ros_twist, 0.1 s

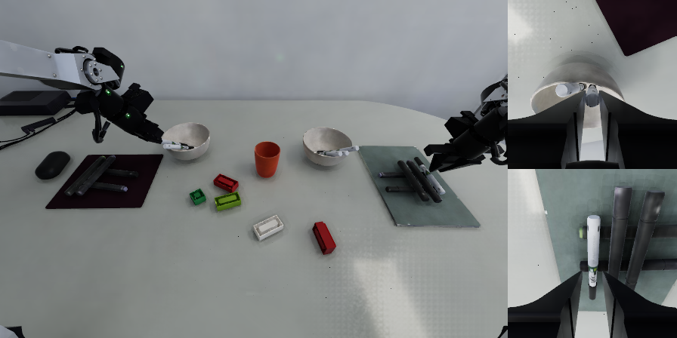R 429 -496 63, 21 -1 -98, 1 100 -1, 23. L 489 271 107, 39 -22 -89, 49 87 0, 13. Camera 30 -1 463, 70 0 -71, 1 -100 0

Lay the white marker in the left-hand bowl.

right_twist: {linear: {x: 0.000, y: 0.000, z: 0.000}, angular: {x: 0.00, y: 0.00, z: 0.00}}
right_gripper: {position: 0.024}
left_twist: {linear: {x: -0.006, y: 0.001, z: 0.002}, angular: {x: 0.00, y: 0.00, z: 0.00}}
left_gripper: {position: 0.000}
